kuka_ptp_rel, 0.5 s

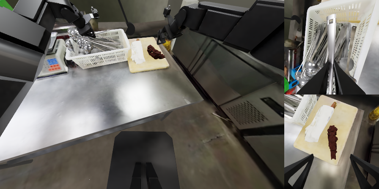R joints -84 26 88 -64 -85 -3 53, 766 -111 177, 47 32 -82, 58 -81 1, 99. L joints 74 -32 -40 42 22 -61 -52, 784 337 191, 54 -11 -84, -78 -45 -44, 13. Torso joints 107. Base. Camera 215 24 437, 50 0 -86, 1 -100 1

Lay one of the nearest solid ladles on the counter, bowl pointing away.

R: GRIP(100.0)
L: PTP_REL {A1 -1.66, A2 -8.86, A3 -3.12, A4 18.02, A5 -8.31, A6 -5.95, A7 6.98}
L: GRIP(0.0)
